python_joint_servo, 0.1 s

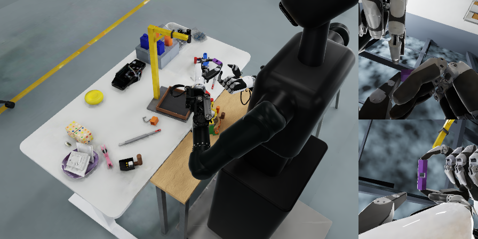R joints 22 -27 17 78 48 51 -20, 311 -77 295, 46 24 85, 22 90 -38, 33, tips -15 117 192, -16 177 201, -26 128 150, -48 134 143, -69 139 137. L joints -27 15 -44 -100 51 -2 16, 350 -65 315, -18 -91 36, 94 -27 -21, 48, tips 58 121 193, 60 191 202, 60 135 146, 80 139 136, 101 145 128. Camera -145 775 1143, 40 -48 -78, -77 -64 0
right.servo_j([0.389, -0.470, 0.305, 1.367, 0.843, 0.898, -0.353])
right.gripper.move(0.033)
right.move_thumb(-0.015, 0.117, 0.192)
right.move_index(-0.016, 0.177, 0.201)
right.move_middle(-0.026, 0.128, 0.150)
right.move_ring(-0.048, 0.134, 0.143)
right.move_little(-0.069, 0.139, 0.137)
left.servo_j([-0.478, 0.270, -0.775, -1.737, 0.893, -0.034, 0.276])
left.gripper.move(0.048)
left.move_thumb(0.058, 0.121, 0.193)
left.move_index(0.060, 0.191, 0.202)
left.move_middle(0.060, 0.135, 0.146)
left.move_ring(0.080, 0.139, 0.136)
left.move_little(0.101, 0.145, 0.128)

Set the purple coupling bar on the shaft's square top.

right.servo_j([0.353, -0.454, 0.344, 1.371, 0.867, 0.859, -0.394])
right.gripper.move(0.032)
right.move_thumb(-0.015, 0.118, 0.192)
right.move_index(-0.016, 0.176, 0.201)
left.gripper.move(0.000)
